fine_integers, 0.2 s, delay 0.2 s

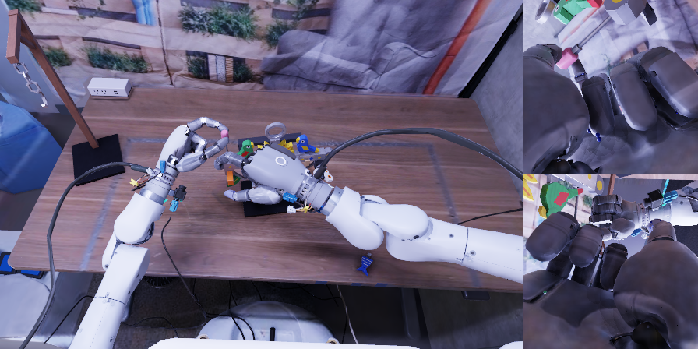R 418 107 308, 17 75 -63, -69 -36 -62, 45, tips -53 -138 241, -50 -193 241, -19 -135 143, 4 -133 146, 21 -137 140. L 525 120 326, 16 -99 -1, 99 16 3, 13, tips -76 155 213, -77 178 215, -35 141 113, -14 141 110, 7 145 107. Camera 30 10 881, 58 4 -81, 6 -100 0
41838,10691,30829,-20579,9440,2164,4458,-5337,-13763,24109,-5031,-19315,24115,-1882,-13520,14331,426,-13265,14610,2117,-13676,13966,52501,12046,32632,11124,12672,-10637,1282,-7594,15524,21333,-7736,17815,21518,-3502,14149,11337,-1358,14128,10958,712,14505,10729

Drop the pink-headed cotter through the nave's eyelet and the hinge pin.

41838,10681,30811,-20587,9435,2151,4380,-5339,-13760,24109,-5035,-19326,24116,-1879,-13514,14339,430,-13258,14624,2118,-13675,13967,52467,12085,32497,11124,12663,-10643,0,-7615,15489,21349,-7763,17873,21533,-3503,14150,11336,-1360,14134,10948,710,14517,10714
